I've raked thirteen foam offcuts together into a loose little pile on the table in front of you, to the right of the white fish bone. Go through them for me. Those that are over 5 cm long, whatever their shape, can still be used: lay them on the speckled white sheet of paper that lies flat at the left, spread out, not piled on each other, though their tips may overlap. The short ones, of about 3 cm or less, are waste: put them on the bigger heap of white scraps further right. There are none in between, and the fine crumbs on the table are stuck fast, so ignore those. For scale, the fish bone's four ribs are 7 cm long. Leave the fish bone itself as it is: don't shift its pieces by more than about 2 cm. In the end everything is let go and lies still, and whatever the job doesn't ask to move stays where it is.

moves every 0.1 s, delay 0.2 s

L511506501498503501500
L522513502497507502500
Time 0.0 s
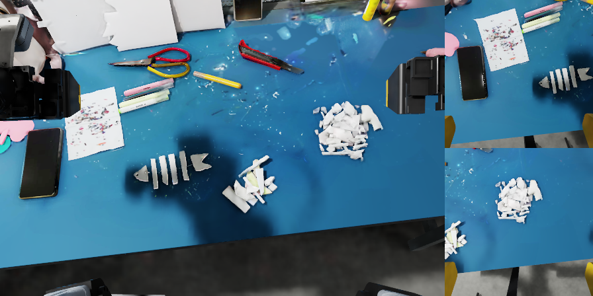C564 R565601319502589545600499499093 L427607320501592539600499501093

L532520503495510502500
L536521504495510502500
L535519506497509503500
L534519507497509503500
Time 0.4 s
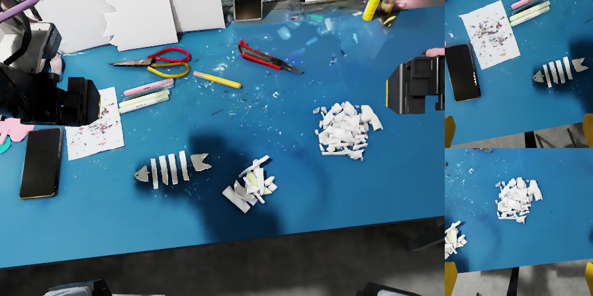C564 R565601319502589545600499499093 L434611320503594534600500491093

L534521508497508503495
L534522509497508503495
L535523509496508503492
L535523509496509503492
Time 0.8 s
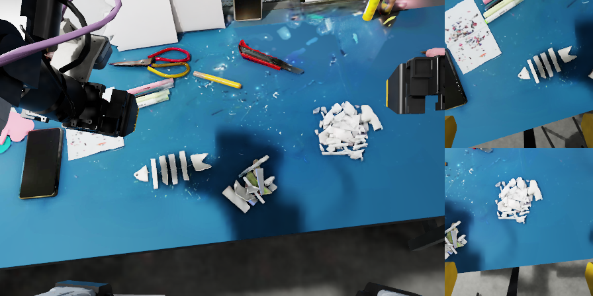C564 R565601319502589545600499499093 L446617320504596528598502478090

L535523509496509503492
L535523508496509504492
L536523507496509504492
L536523506496509503492
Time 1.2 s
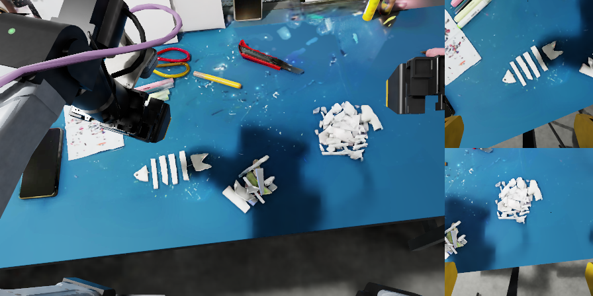C564 R565601319502589545600499499093 L457623322505597523594503467080

L536523506496509503492
L536523506496509503492
L537522507496509503492
L538521508496510503492
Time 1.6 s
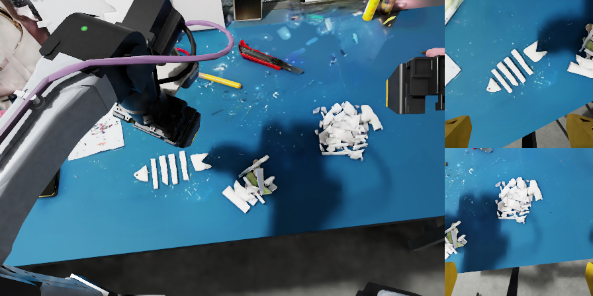C564 R565601319502589545600499499093 L468630323504599517589504455068

L538517509497510502492
L539515509498510502492
L540516508498511502492
L540517507497511502492
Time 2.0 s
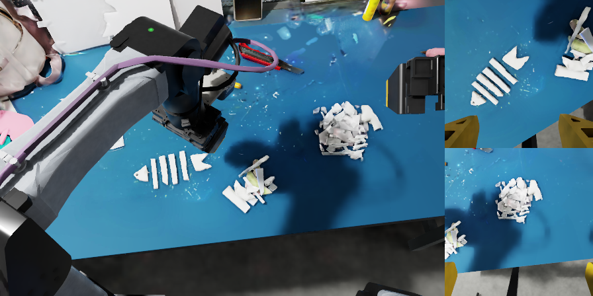C564 R565601319502590545600499499093 L481640325501600508583504444055

L539519507496512502492
L538520506495513502492
L538522504495514502492
L537524502494514502492
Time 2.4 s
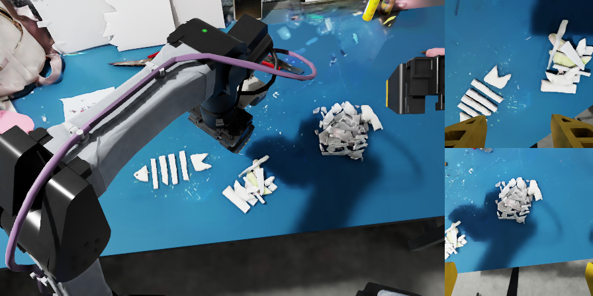C564 R565601319502590545600499499093 L493646327498600505576504435043

L532524499494514502492
L529524498494513502492
L523521497494511501492
L521520498494510501492
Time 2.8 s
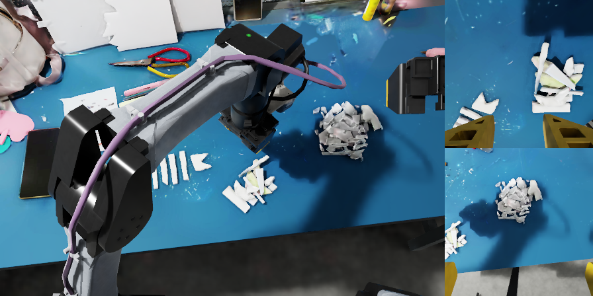C564 R565601319502590545600499499093 L504654330496600501568504427031

L516518497495508500495
L513517496495507500500
L510515494496505500500
L510514495497504499500
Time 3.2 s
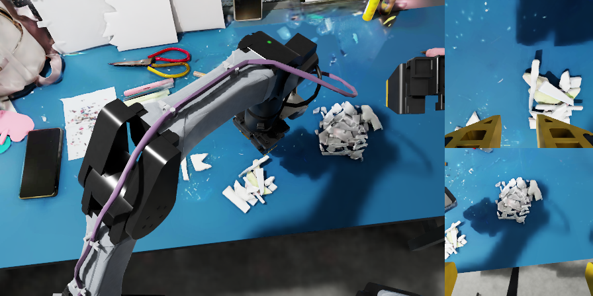C564 R565601319502590545600499499093 L509660331494600499563503422022

L509514495497504499500
L507515494497503499500
L505517493496503500500
L503519492495503501500
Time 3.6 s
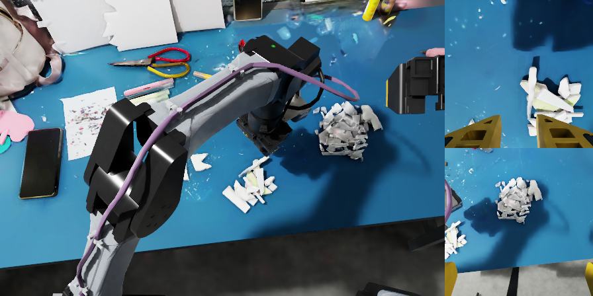C564 R565601319502590545600499499093 L510662331495600500561503421022

L503519491495503501500
L503520491495503501500
L502517490495503501500
L502514491495503501500
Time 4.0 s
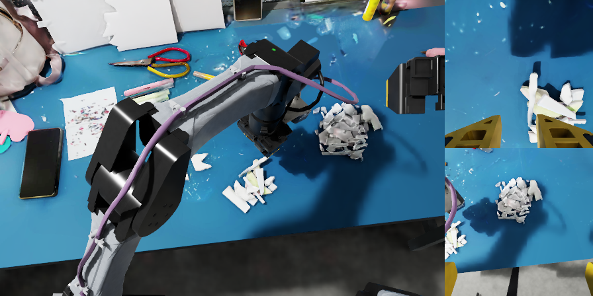C564 R565601319502590545600499499093 L511664332495600500561503421022

L502512491495503501500
L502511491495503501500
L502511490495503501500
L502510490495503501500
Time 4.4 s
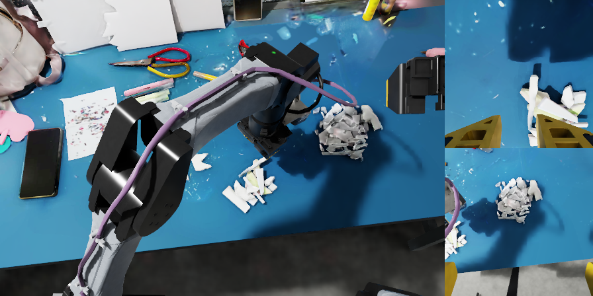C564 R565601319502590545600499499093 L511665332495600500561503421022

L502509491496502501500
L501506494497502501500
L500503497
hold
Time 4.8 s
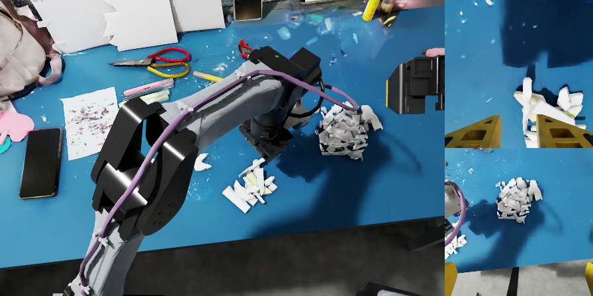C564 R565601319502590545600499499093 L512668330494600497560501420022

hold
L498499500
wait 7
L502505500
L505511501
L508515502
L511518503
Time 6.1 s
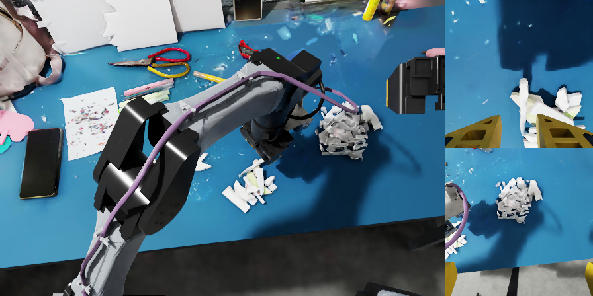C564 R565601319502590545600499499093 L512669329494600496559500419022

L512516504
L512512505503499497500
L511508506503499496500
L509508505503498497500
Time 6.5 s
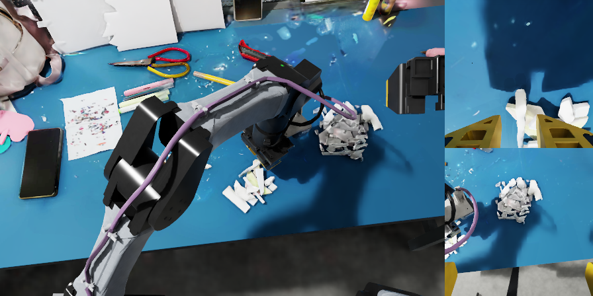C564 R565601319502590545600499499093 L512674329491599493558500419022

L507508504502498498500
L506509503502498498500
L506508502
L505507502
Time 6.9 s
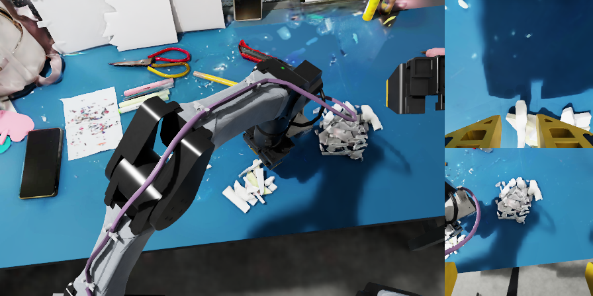C564 R565601319502590545600499499093 L513675330493600495558500419022

L506504503
L506504503
L505504502501499499495
L505504502501499499495
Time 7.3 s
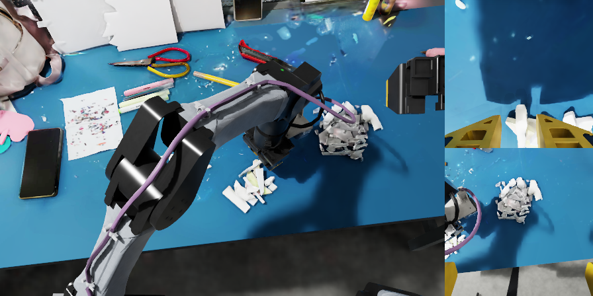C564 R565601319502590545600499499093 L513676330493600495558500419022

L505503502501499499492
L504501501501499499492
L503500501501499499493
L502499501501499499495
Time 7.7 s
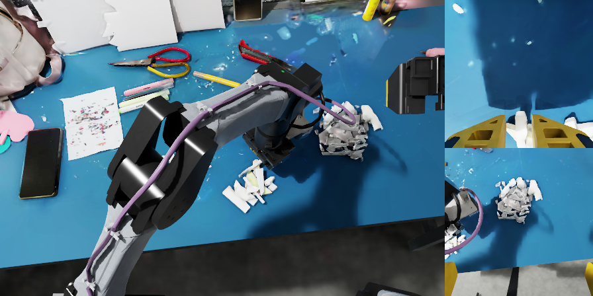C564 R565601319502590545600499499093 L514677330493600495558500419013

L501499501500499499495
L500499500500500500495
L500499500500500500495
L500499500500500500495
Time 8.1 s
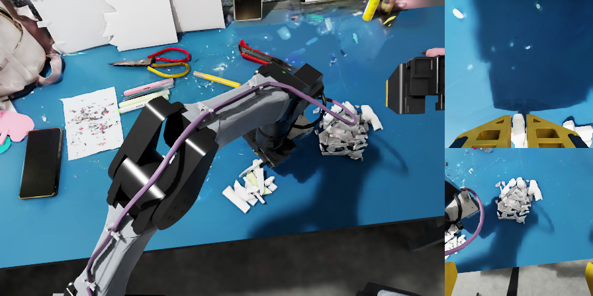C564 R565601319502590545600499499093 L514678330494600496559500419007

L500493500500500500506
L500487500
L500476501
L500464501
L499457499
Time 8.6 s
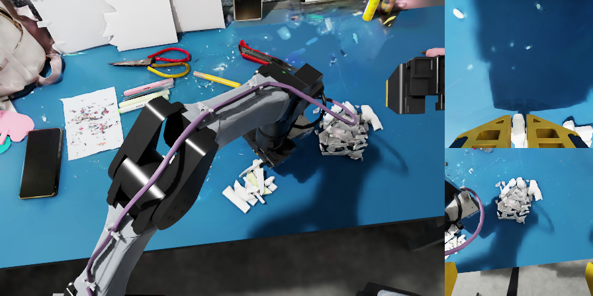C564 R565601319502590545600499499093 L514678330494600496559500419007

L496455496
L493465493
L492474492
L492481492
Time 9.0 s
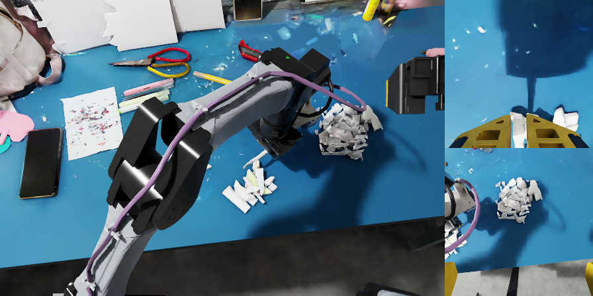C564 R565601319502590545600499499093 L517670332496600497559501419007

L494483494
L495483495
L496483496
L497484497
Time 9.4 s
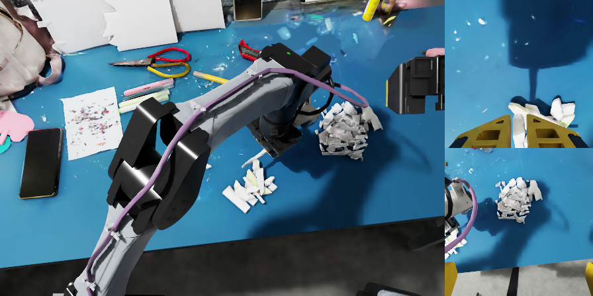C564 R565601319502590545600499499093 L516668331494600496559500419007

L499485499
L500487500
L501490501
L500495501
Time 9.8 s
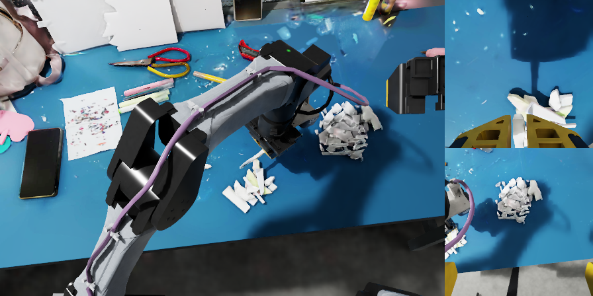C564 R565601319502590545600499499093 L514666330492600494559500419007

hold
L500502500
L500502500
L500502500
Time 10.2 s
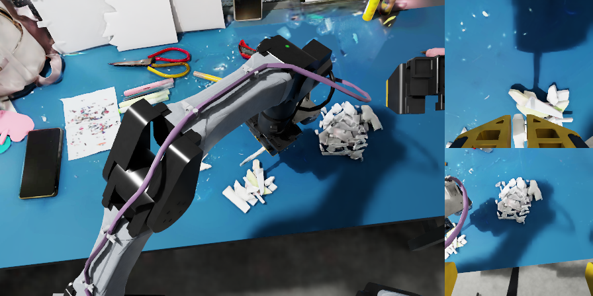C564 R565601319502590545600499499093 L515663330494600496559500419007

L500502500
L500502500
L500502500
L500502500
L500502500
L500502500
L488502503500497500500
L475502505500493500500
L464501508500489500500
L459498515502486498500
L458497520504484497500
L458498519504485497500
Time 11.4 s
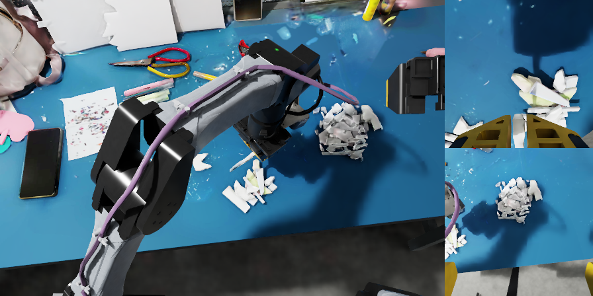C564 R565601319502590545600499499093 L507664328491599492563499422007

L460500517504485498500
L461501517503486498500
L460501517503485498500
L459501517503485498500
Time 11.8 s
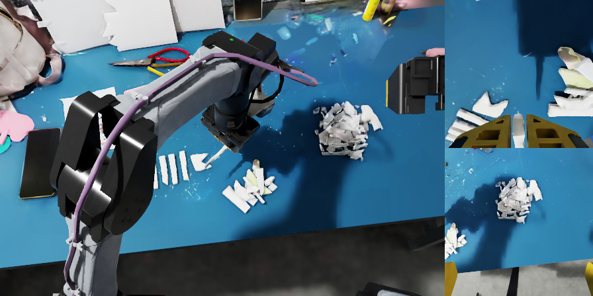C564 R565601319502590545600499499093 L495663331493599492572500431007

L458501516503485498500
L458501515503486498500
L458501515503486499500
L458501514503486499500
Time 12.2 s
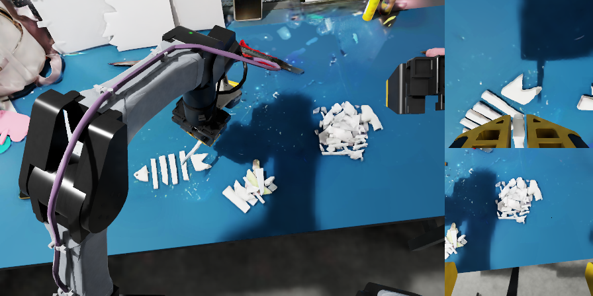C564 R565601319502590545600499499093 L480663334494599491583500444007

L458501514503486499500
L457501513503486499500
L457501514503486499500
L456502513503486500500
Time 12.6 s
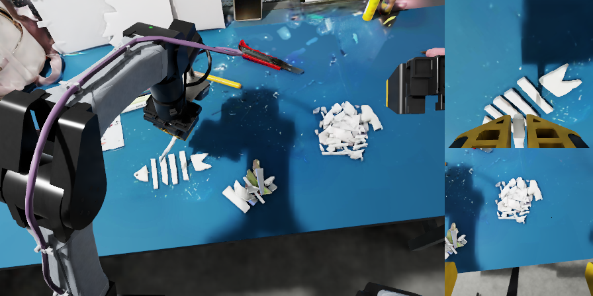C564 R565601319502590545600499499093 L466663336496600491590500456007

L456502513502487500500
L456502512502487500500
L456502512502487500500
L456502513502487500500
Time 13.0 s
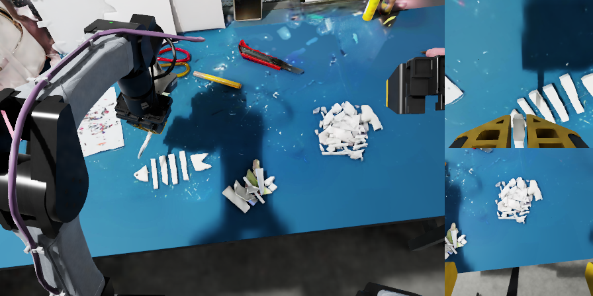C564 R565601319502590545600499499093 L453663339497600491596500470007

L455502514502487500500
L455502515502488500500
L455502516502488500500
L455506514500488500500
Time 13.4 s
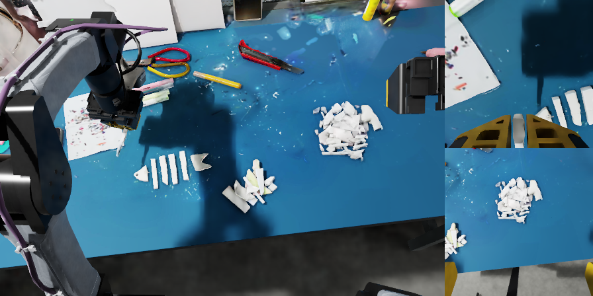C564 R565601319502590545600499499093 L440662341499600492599500485007

L455510512498488500500
L455514509496488500500
L455517506495488499500
L455517505495488499500
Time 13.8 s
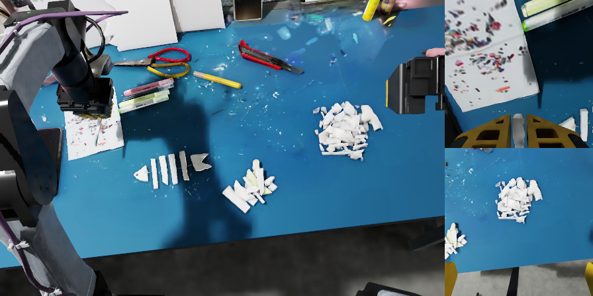C564 R565601319502590545600499499093 L426660345499600497600501499007

L457521505495487499500
L458526505495487499500
L467534502495488499500
L475541501495488499500
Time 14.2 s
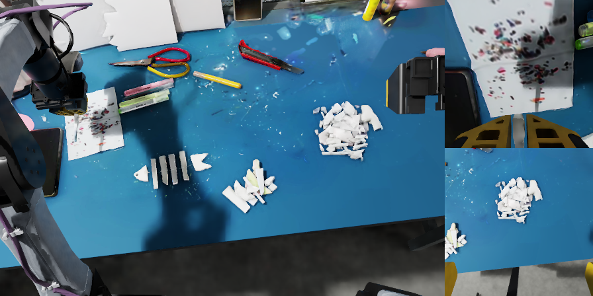C564 R565601319502590545600499499093 L415661348500600497599501511007

L484542501496490499500
L490543503498491500500
L492541502498493500500
L493538500498495500500
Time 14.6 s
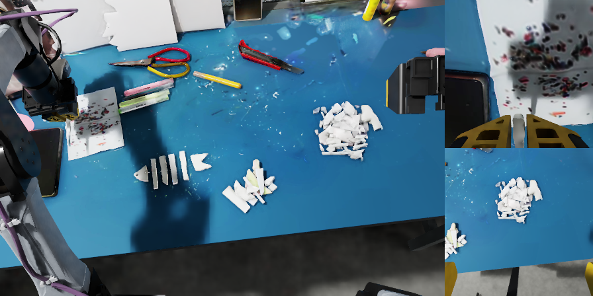C564 R565601319502590545600499499093 L408667348501600494598500521007

L492532501498496500500
L493527500498497500500
L493523500498497500514
L493522498498497500512
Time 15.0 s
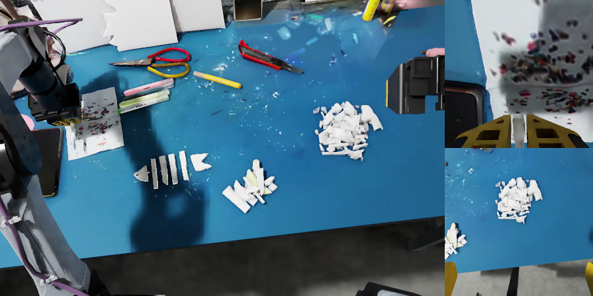C564 R565601319502590545600499499093 L408672348501600495597500524007

L493521498497497499507
L494520497497497499500
L494508497497498499500
L495495499
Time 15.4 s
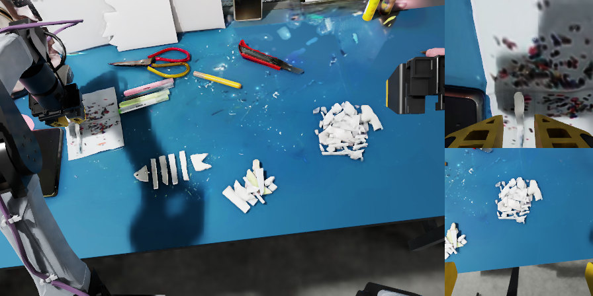C564 R565601319502590545600499499093 L407674348501600495597500524019

L495482499
L496470499
L496465497
L497464494497498499500
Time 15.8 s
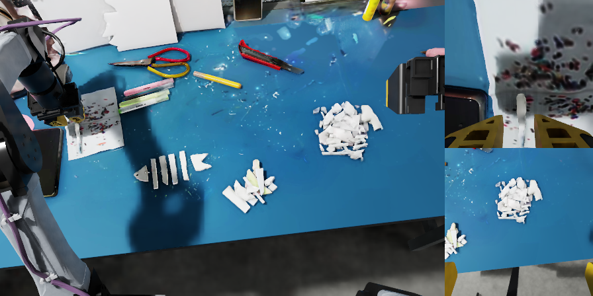C564 R565601319502590545600499499093 L407672349501600495597500525019

L498474491497498499500
L498484490497498499500
L499491490497498499500
L498491492
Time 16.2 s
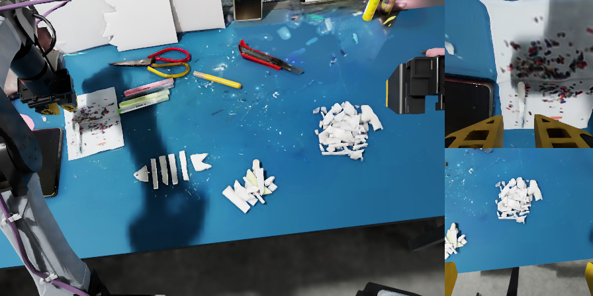C564 R565601319502590545600499499093 L406664350501600495597500525019

L497491494
L497491497
L497492499
L499493501
